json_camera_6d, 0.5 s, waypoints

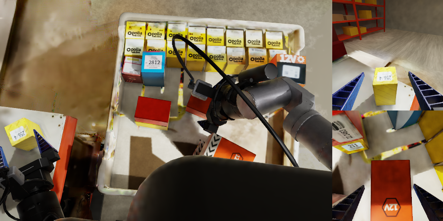R 116 -13 998, -43 4 90, 37 -90 22, 101. L -364 76 837, -44 -83 34, 89 -44 7, 91. Camera 1014, 0 -23 -97
{"right": {"position": [0.116, -0.013, 0.998], "rotation": [-0.820, -0.431, -0.376, 0.373, -0.901, 0.221], "gripper": 0.101}, "left": {"position": [-0.364, 0.076, 0.837], "rotation": [-0.091, -0.330, -0.940, 0.893, -0.444, 0.070], "gripper": 0.091}}

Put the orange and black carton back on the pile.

{"right": {"position": [0.119, -0.014, 1.001], "rotation": [-0.816, -0.440, -0.376, 0.384, -0.897, 0.219], "gripper": 0.098}, "left": {"position": [-0.364, 0.076, 0.837], "rotation": [-0.090, -0.330, -0.940, 0.894, -0.443, 0.070], "gripper": 0.092}}
